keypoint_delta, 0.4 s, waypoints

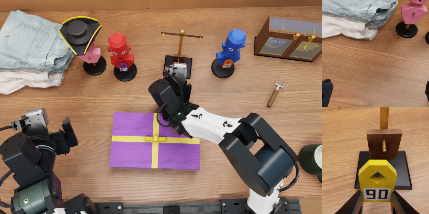R 45 815 387, 6 52 85, 99 5 -10, 27. L -294 698 192, -18 58 80, 97 -1 22, 91. Camera 899, 0 94 33, 100 0 0

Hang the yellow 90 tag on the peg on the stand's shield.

R504510516515505497504501497 L500500500502500499501500502
